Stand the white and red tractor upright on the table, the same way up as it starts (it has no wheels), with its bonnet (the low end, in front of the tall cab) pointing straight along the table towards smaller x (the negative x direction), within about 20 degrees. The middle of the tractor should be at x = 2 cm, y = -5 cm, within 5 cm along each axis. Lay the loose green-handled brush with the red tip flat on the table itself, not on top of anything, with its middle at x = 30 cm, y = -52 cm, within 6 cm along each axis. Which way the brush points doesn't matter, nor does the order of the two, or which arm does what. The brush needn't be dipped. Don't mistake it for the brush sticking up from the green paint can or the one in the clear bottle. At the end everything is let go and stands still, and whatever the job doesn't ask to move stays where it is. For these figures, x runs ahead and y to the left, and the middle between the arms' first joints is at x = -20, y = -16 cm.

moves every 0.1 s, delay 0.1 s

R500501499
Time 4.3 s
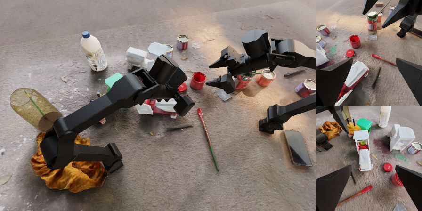C559 R548626359425563522529501596086 L523627341563564543555501417086

R499504498498501499500
R498508495495503498500
R496511491492504497500
R495516488490505495500
R495518486488507494500
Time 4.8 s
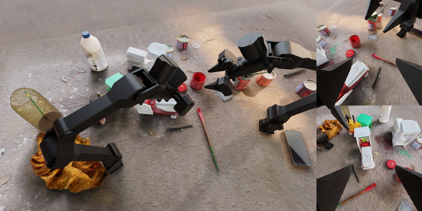C559 R547630355429568519533509594086 L523627341563564543555501417086

R495521484487509494500
R496523482487510493500
R497526480487511491500
R498526478487512490500
R499527476487513490500
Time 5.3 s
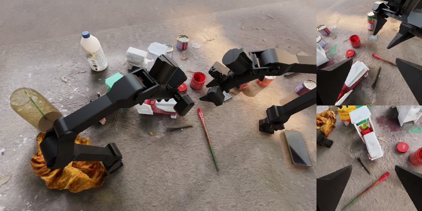C559 R545642346443581513551523583086 L523627341563565543555501417086

R501528475488515490500
R503528474490516490500
R505528474492516489500
R506526475493517489500
R508525476495517489500
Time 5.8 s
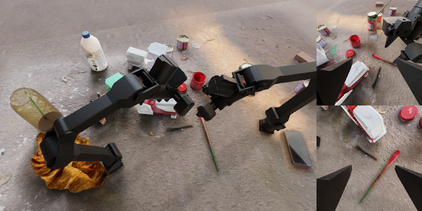C559 R547656333463592512576523561086 L523627341563565543555501417086

R509524477497517490500
R510523479499517491500
R511521480500516492500
R512519481501515493500
R512517483502514494500
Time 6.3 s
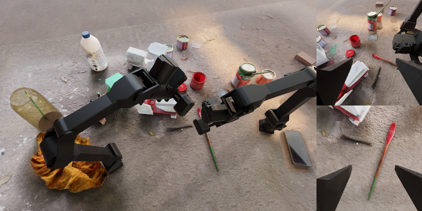C559 R552668322482597519592510537086 L523627341563565543555501417086

R511515485503513495500
R509513487504512496500
R509511489504510497500
R508509491504509498500
R507507493503507498500
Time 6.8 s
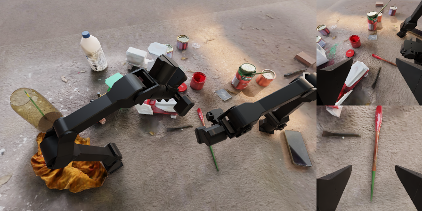C559 R558674316493596527598502519086 L523627341563565543555501417086

R505505495502505499500
R502502498502503500500
hold
hold
hold
